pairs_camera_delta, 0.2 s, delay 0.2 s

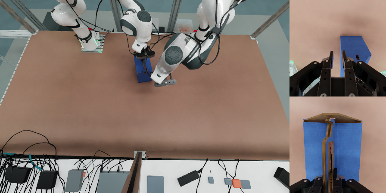R -14 -292 886, -2 31 95, -98 16 -7, 15. L 94 -142 778, -5 6 100, -99 16 -6, 24. Camera 932, 1 -32 -95

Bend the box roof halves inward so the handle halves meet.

R: position x=-3 y=+2 z=+11 rotation rx=-0.6 ry=+0.9 rz=-0.3 grip=-1 | L: rotation rx=+0.0 ry=-0.1 rz=+0.1 grip=+1
